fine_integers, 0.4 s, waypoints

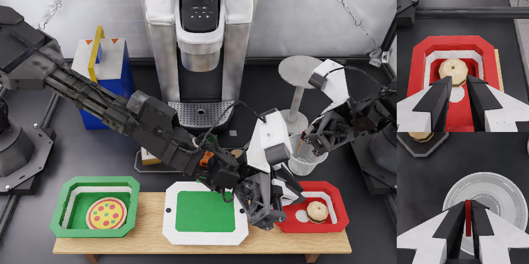R -11 -233 122, 36 47 -81, 74 -67 -6, 4. L -188 -160 173, -1 -87 -50, -100 0 1, 14. Camera -497 0 668, 68 1 -74, 0 -100 -1
-1083,-23259,12248,-25045,-10860,-7771,402,-18810,-16020,17254,15792,-15814,9084,1401

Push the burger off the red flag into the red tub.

-256,-24667,10875,-25619,-11038,-8023,0,-18802,-16018,17251,15797,-15812,9085,1366
